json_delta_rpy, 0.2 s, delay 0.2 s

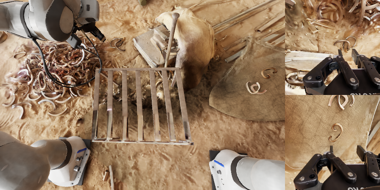R 490 -640 199, 12 -1 -99, 54 84 5, 59. L 543 269 202, 30 -10 -95, 64 76 11, 28. Camera 89 5 702, 32 7 -95, 8 -100 -4

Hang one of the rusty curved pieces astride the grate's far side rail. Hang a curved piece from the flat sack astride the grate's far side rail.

{"right": {"position": {"x": 8.9, "y": -12.2, "z": -20.1}, "rotation": {"roll": 1.2, "pitch": 2.2, "yaw": -2.9}}, "left": {"position": {"x": 14.3, "y": -13.6, "z": -21.8}, "rotation": {"roll": 0.7, "pitch": 0.7, "yaw": -3.8}}}
